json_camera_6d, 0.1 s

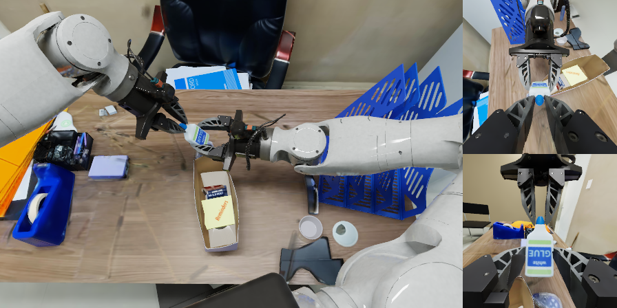R -78 -41 660, -96 -13 26, 21 -92 32, 45. L -112 -64 615, 52 39 76, -22 92 -32, 14. Camera 770, 0 -43 -90
{"right": {"position": [-0.078, -0.041, 0.660], "rotation": [-0.200, -0.363, -0.910, 0.213, -0.923, 0.321], "gripper": 0.045}, "left": {"position": [-0.112, -0.064, 0.615], "rotation": [0.827, -0.002, -0.562, -0.217, 0.921, -0.322], "gripper": 0.014}}

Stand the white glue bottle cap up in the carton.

{"right": {"position": [-0.078, -0.041, 0.660], "rotation": [-0.200, -0.363, -0.910, 0.213, -0.923, 0.321], "gripper": 0.004}, "left": {"position": [-0.114, -0.064, 0.616], "rotation": [0.827, -0.002, -0.562, -0.217, 0.921, -0.322], "gripper": 0.000}}
